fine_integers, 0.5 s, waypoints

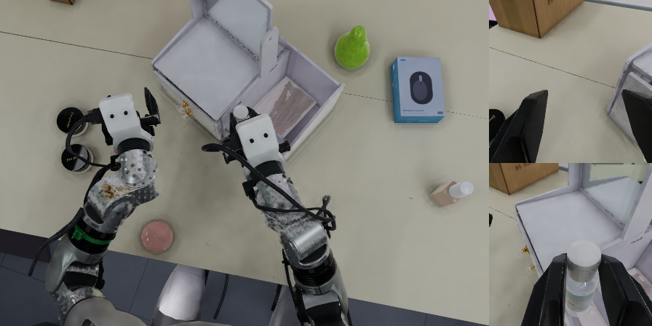R 361 82 173, 76 56 -33, 59 -81 1, 23. L 355 278 128, 82 46 -35, 49 -87 0, 58. Camera 141 14 853, 21 6 -98, 28 -96 0
36103,8207,17255,-21858,-7248,-15626,2280,35473,27814,12815,-22844,-5981,-15901,5760

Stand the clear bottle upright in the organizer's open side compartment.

37477,7770,10655,-21849,-7080,-15621,0,35475,27886,12819,-22847,-5980,-15927,5722
